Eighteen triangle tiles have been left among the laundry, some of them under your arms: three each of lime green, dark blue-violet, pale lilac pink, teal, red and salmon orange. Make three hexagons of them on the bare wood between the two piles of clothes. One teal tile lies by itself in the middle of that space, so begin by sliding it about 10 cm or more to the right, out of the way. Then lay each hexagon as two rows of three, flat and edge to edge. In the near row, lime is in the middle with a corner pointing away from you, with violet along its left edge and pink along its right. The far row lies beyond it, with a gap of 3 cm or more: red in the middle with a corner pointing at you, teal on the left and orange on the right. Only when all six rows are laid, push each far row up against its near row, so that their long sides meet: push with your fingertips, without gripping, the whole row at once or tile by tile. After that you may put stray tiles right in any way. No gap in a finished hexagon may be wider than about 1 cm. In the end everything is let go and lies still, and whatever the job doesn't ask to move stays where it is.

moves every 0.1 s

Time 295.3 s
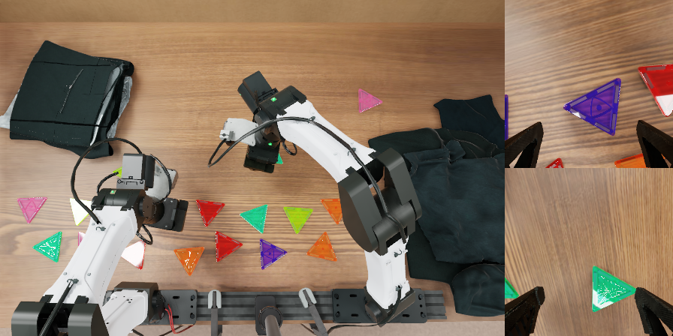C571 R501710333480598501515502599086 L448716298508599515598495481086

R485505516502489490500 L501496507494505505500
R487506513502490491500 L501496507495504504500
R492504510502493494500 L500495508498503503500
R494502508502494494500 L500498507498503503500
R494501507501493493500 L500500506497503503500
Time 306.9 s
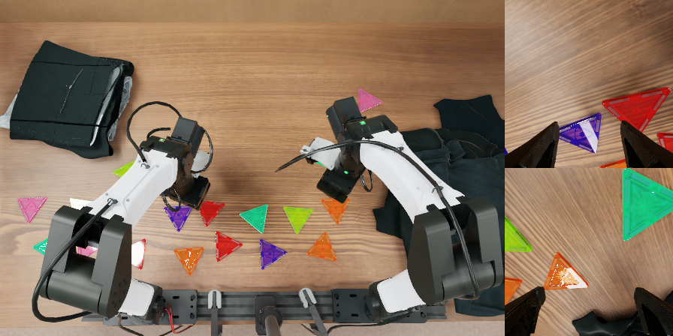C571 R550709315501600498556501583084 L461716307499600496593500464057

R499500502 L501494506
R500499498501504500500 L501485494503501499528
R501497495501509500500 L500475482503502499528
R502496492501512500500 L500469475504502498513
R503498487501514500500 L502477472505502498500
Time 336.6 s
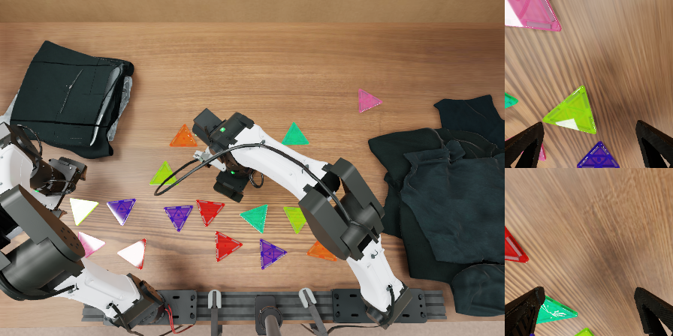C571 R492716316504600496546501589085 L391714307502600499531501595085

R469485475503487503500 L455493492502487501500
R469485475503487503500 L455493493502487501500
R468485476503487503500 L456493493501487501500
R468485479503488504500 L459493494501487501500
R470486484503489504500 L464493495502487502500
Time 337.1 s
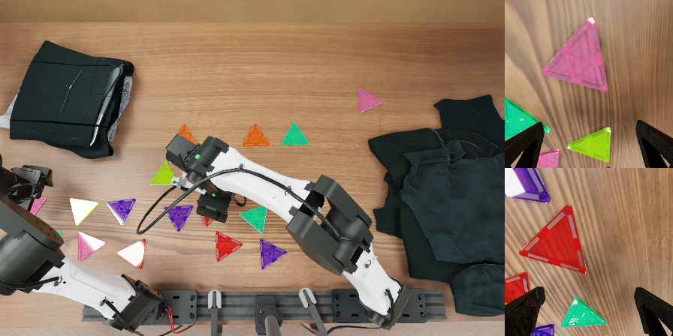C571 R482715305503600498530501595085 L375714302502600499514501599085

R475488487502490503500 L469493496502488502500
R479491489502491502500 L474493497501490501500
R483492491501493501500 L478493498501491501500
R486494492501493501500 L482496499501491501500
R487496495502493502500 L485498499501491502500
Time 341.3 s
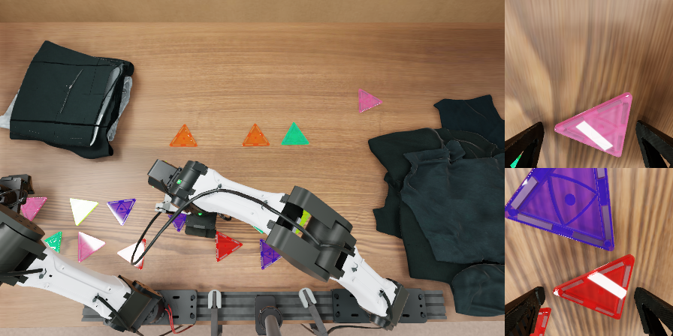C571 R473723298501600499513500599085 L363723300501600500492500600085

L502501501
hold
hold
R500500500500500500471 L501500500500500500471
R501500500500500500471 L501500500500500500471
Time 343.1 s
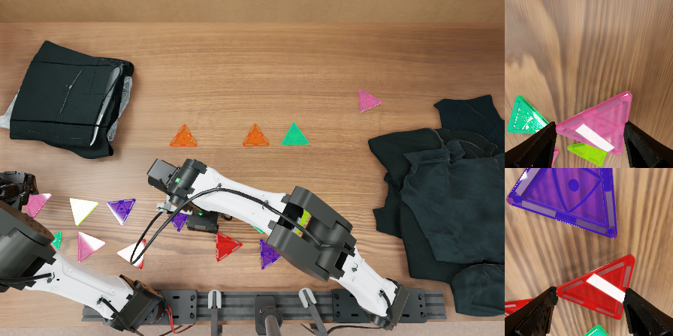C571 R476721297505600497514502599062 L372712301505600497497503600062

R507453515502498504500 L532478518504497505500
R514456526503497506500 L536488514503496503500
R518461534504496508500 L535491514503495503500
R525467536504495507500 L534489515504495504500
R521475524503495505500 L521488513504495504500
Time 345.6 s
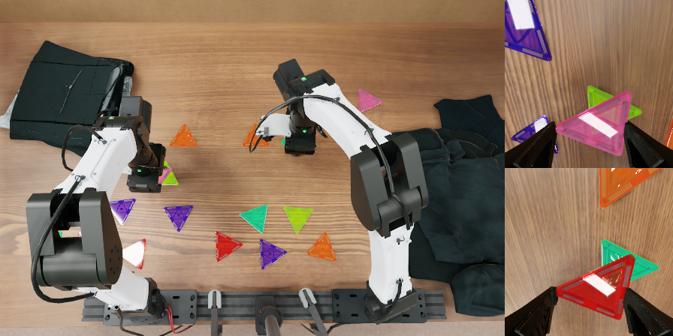C571 R529715342501600498505501600062 L442714317500600496503504600062

R523494525502495501500 L526496518504494499500
R521495526502494501500 L528496522504494499500
R523495528502494501500 L531496523504495499500
R519494522502495501500 L523495521505495499500
R514498517502495501500 L517499519505495499500
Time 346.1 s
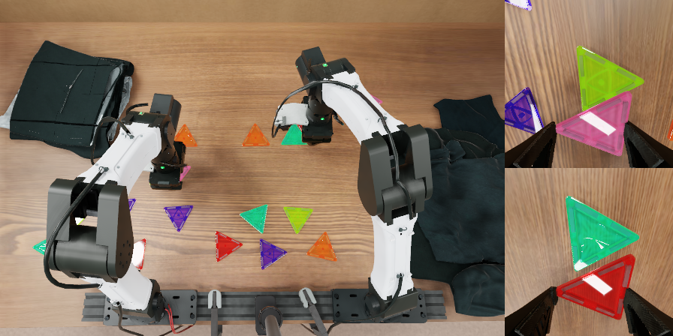C571 R538717349501600498502502600062 L452716320499600496501504600062

R509501515502495501500 L514503518505495499500
R508504515502496501500 L514505517504496499500
R509503515502497501500 L512504515503496499500
R506499515504497502500 L508501513503496499500
R503497514504497502500 L506501513503496499500
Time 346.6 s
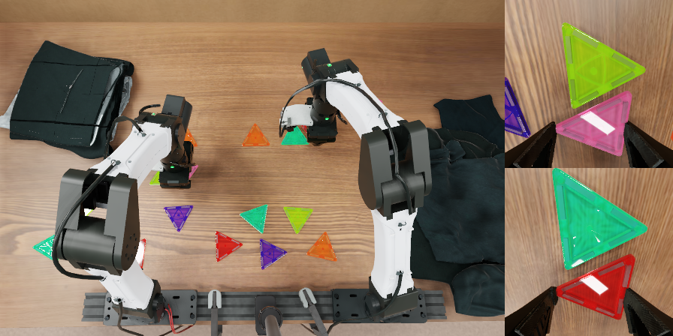C571 R541721350502600496499504600062 L456720321499600496500504600062

R501498511503498502500 L504501512503497499500
R501501509502498501500 L503503511503497499500
R501503508 L503504510503497499500
R501503507 L503505507502498499500
R501500506 L502504504
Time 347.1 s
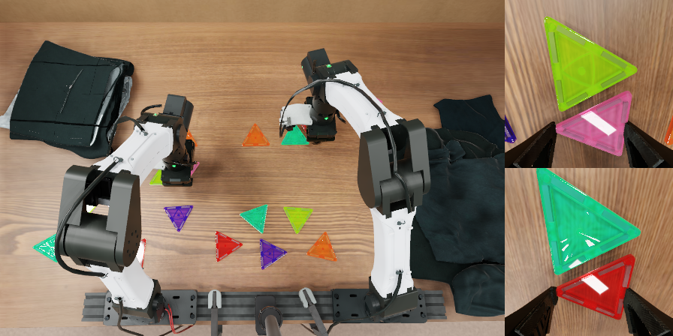C571 R540722352501600499498502600062 L456722323499600499500501600062

R502499504 L502503503
R502499504 L502501504
R502499504 L502500504
R502499504 L502500504
R502498504 L502500504
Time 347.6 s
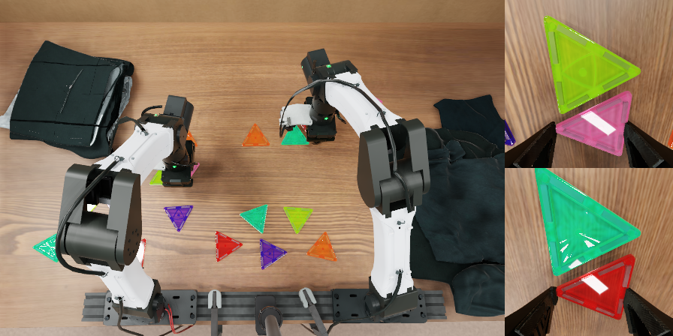C571 R540723352501600498498502600062 L456723323499600498499502600062

R502498504 L502499504
R501497504 L502499504
R500497503 L502498504
R499497503 L502498504
R498497503 L502498504
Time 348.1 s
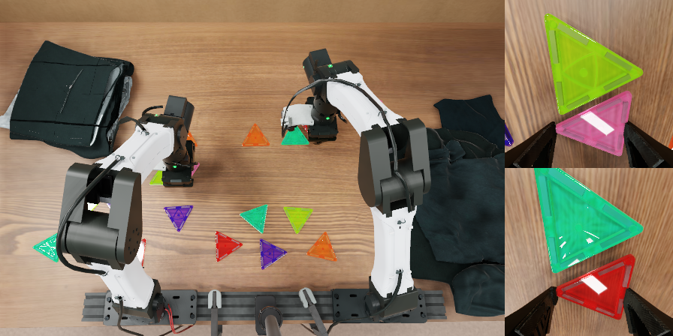C571 R541723352501600498497502600062 L456723323499600498498502600062

R499497503 L501497504
R499498502 L501497504
L501498503
L501499502
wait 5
R497499499 L497500500
R494499498 L494500500
R493499498 L493500500
R491499497 L493500500
R490499497 L492500500
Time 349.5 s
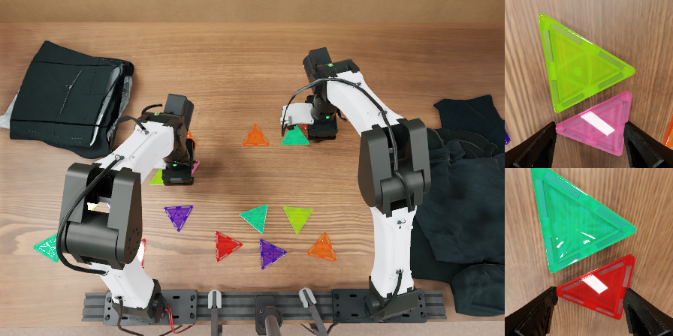C571 R541722353501600499497501600062 L456722324499600499498501600062

R492499497 L492500500
R492499498 L494500500
R493499498 L495500500
R494499498 L495500500
R494500498 L495500500
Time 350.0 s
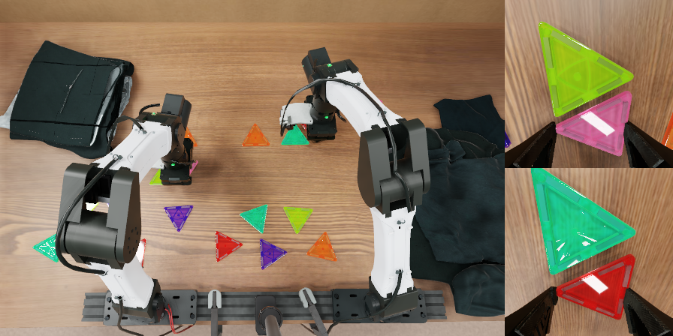C571 R540722353501600499497501600062 L455722325500600499498501600062

R494500498 L496500500
R495500498
R497500498
R499500499
hold
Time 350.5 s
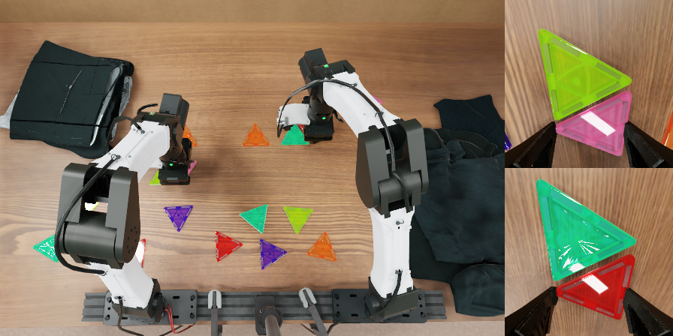C571 R539722353501600499497501600062 L454722325500600499499501600062

hold
R500500499500499500524 L500500499500499500524
R500500499500499500524 L500500499500499500524
R500500499500499500513 L500500499500499500513
R500500499
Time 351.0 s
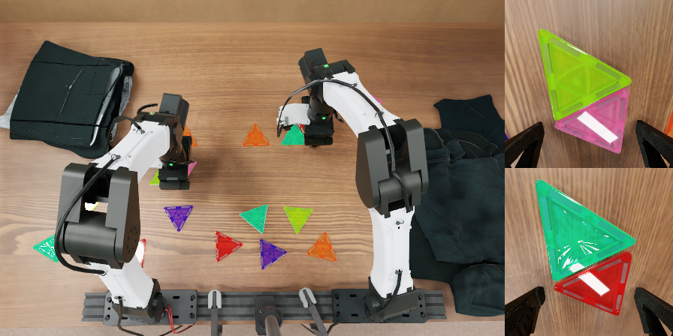C571 R539722353501600499497501600085 L454722325500600499499501600085

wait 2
R499494503502499501500 L501497503501500500500
R498489507504499501500 L501494506502500499500
R498478506503499501500 L501484506
R499467505503499501500 L501475506
R500453493502501501500 L494463497502503500500
R501445481501503500500 L486454488502505500500
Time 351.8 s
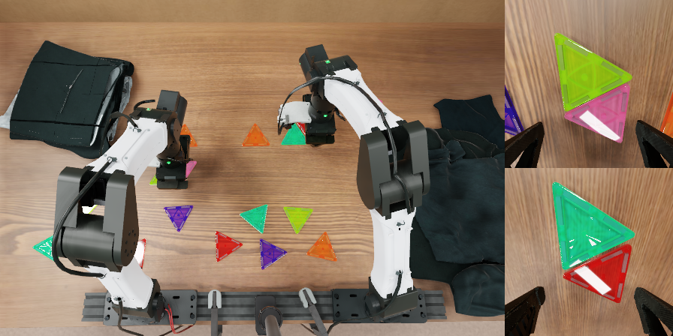C571 R539716350501600497498503600085 L453717322500600496499504600085

R501453471502504501500 L477462482503507500500
R500468464504505501500 L473475481505508499500
R502486457501505500500 L471489474502510500500
R503497455500506500500 L470499467499510500500
R503499456500506500500 L471501467499511500500
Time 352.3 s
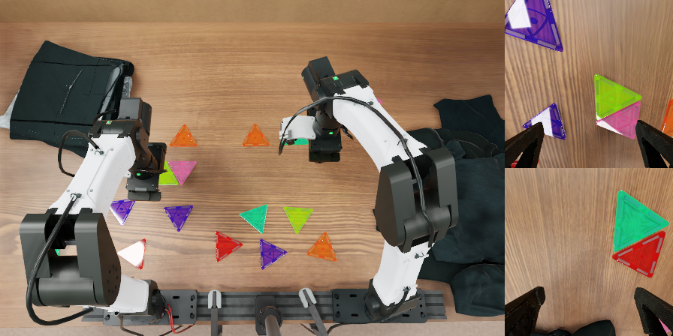C571 R539708335501600498501502600085 L441709313501600499503501600085

R504498457500506500500 L471501467500511500500
R503496458501506500500 L472500468501512500500
R503497457501507500500 L471500469501512500500
R503499457501507500500 L472501470501512501500
R503500458501507500500 L472502470501513501500
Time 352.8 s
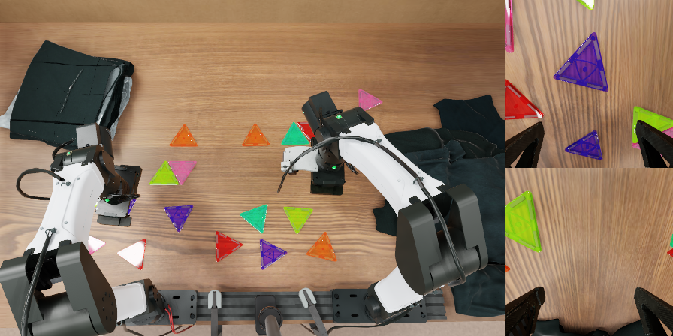C571 R540708316501600499506501600085 L428710300501600499510501600085

R504500457501507500500 L472502469500513501500
R504500458501507500500 L471502469500513500500
R504501458501507500500 L471502469500514500500
R504502458501507500500 L472502468500514501500
R504503458500507500500 L473502469500515501500
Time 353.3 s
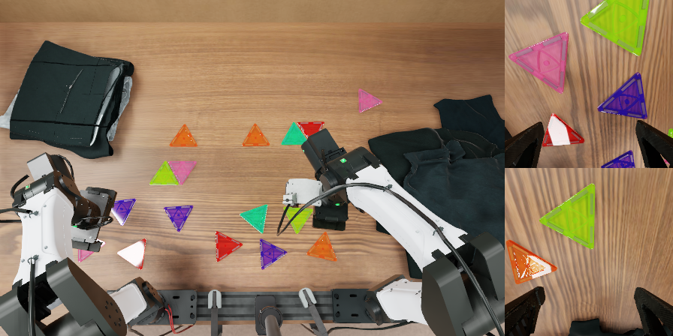C571 R541709298501600499510501600085 L414711288502600500517500599085

R504504461500507500500 L475503471500515501500
R503505465500508500500 L478504475500514501500
R503506470500507500500 L482505478500513501500
R503505475500507500500 L485504482500512501500
R503503485500506500500 L493503488499510500500
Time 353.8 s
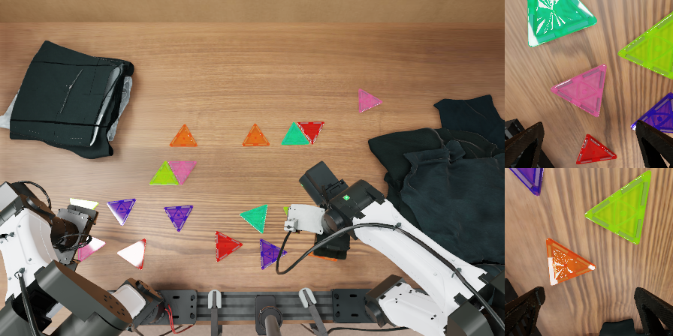C571 R541710286500600500514500599085 L405712279501600501526499597085

R503506489500506500500 L496504491499509500500
R503509491500505499500 L498506493499508500500
R503511490499504499500 L498508492499506500500
R503509492499504499500 L499508492498506499500
R503508493500504499500 L499508492498505499500
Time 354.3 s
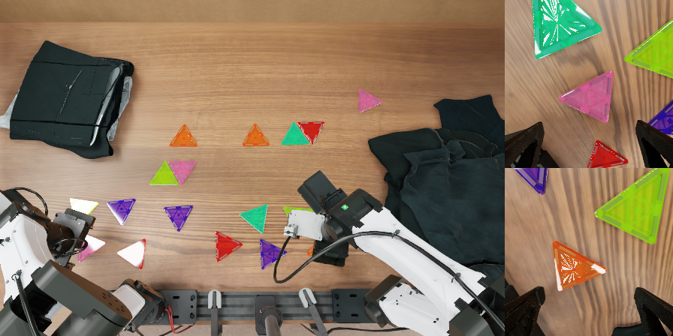C571 R541713283501600500518500598085 L402713278500600502531499595085

R503508492500503500500 L499508493498505499500
R503508492500503500500 L500508492498505498500
R503507493 L501507493498504498500
R503504495 L502506494498504499500
R503503497 L503505496498503499500
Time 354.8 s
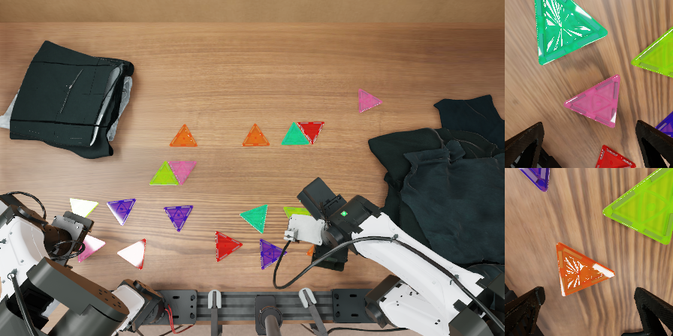C571 R542716281500600500519500598085 L401715276500600501534499594085

R502501498 L504505496498502499500
R502501498 L503504496
R502501498 L503504496
R502501498 L502503497
R502501498 L501502498
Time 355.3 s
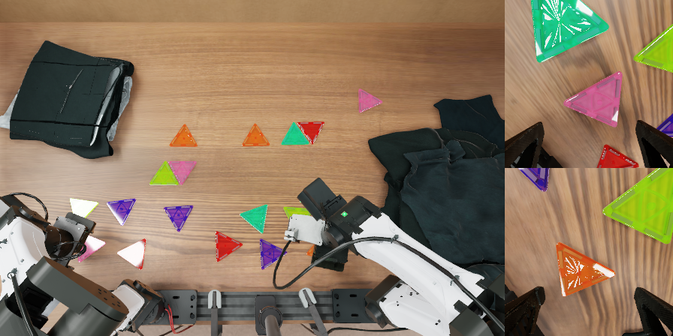C571 R542716281500600500520500598085 L402715276501600500535499593085

R502501498
hold
hold
hold
hold
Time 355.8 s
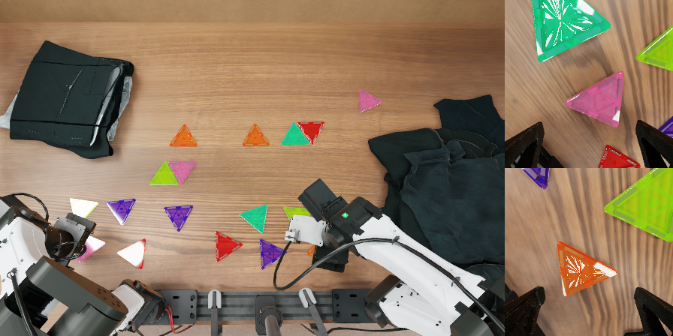C571 R542716280500600500521500598085 L402716275501600500536500593085

R500506500 L499506502
R500511500 L499510503
R500513499 L500513503
R501513497 L500511503500499499500
R501511497498499498500 L500508503
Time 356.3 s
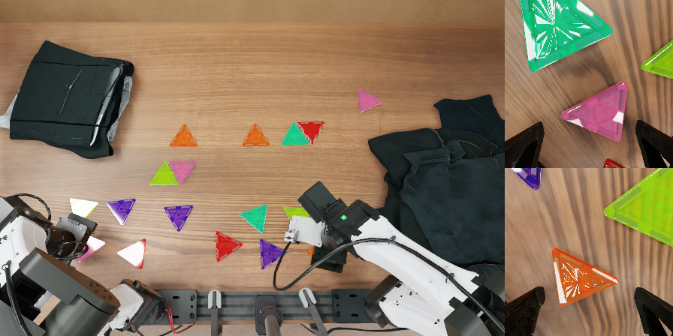C571 R542719281500600501521499598085 L401720276501600500536500593085

R501510498 L500507503
R501511499 L501508502
R501511498 L502509501
R501509498 L502506501
R501506498 L502503501
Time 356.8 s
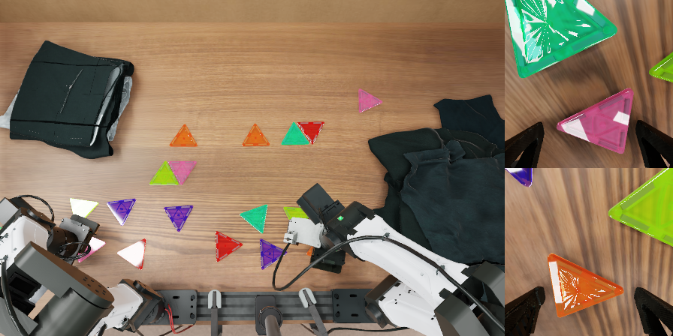C571 R542723280500600500521500598085 L401723276501600500536500593085

R501504499 L501501502
R501503498 L501500502
R501503499 L501500502
R501503499
R501502499
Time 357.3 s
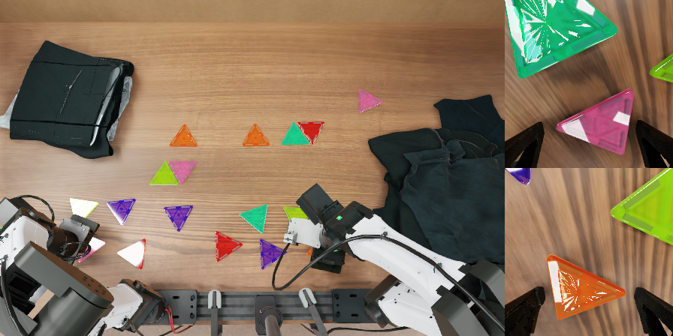C571 R542723280500600500521500598085 L401723276501600500535500594085

hold
hold
hold
R500500500500500500471 L501500501500500500471
R500500500500500500471 L500500501500500500471
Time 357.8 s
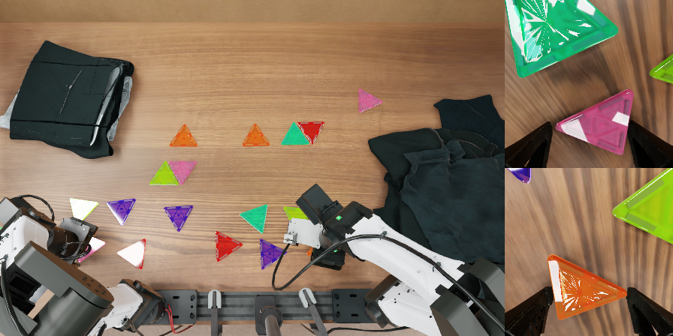C571 R542723280501600499521500598066 L401723276501600500534500594066

R500500500500500500486 L500500501500500500487
R500500500500500500495 L500500501500500500495
R500500500500500500495 L500500500500500500495
R500500500500500500495 L500500500500500500495
R500500500500500500505 L500500500500500500505
hold
R499491502 L498489502501500501500
R497482503501500501500 L496478503
R498471511502498501500 L505466507501508502500
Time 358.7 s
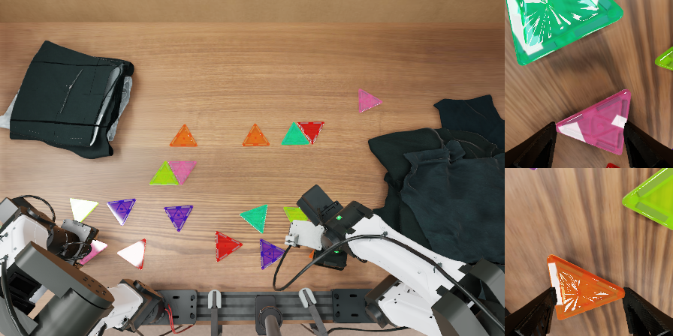C571 R543722278503600496520503598062 L403721275505600497535501594062

R496463521503497502500 L508456515503516504500
R495469533505496503500 L517465522504520505500
R498479539505496503500 L522478525505521504500
R501487537503496502500 L526487523504519503500
R503491537502495501500 L530492521503517502500
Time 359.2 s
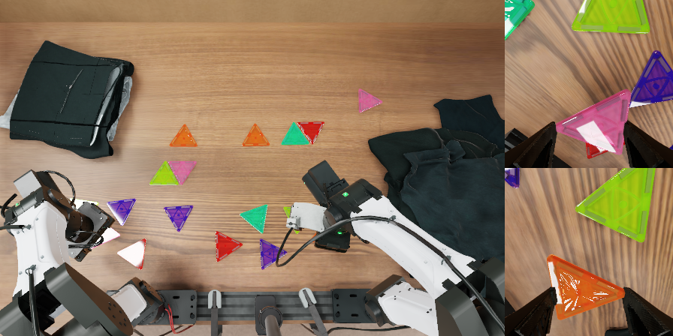C571 R543715288502600498518502598062 L413713284501600499559500581062

R503491539502495501500 L533496519502516502500
R502491538503495501500 L534499516501514501500
R502492539503495502500 L534500515501513500500
R502492541503495502500 L535500516501513500500
R502492541503495502500 L533500516501513500500
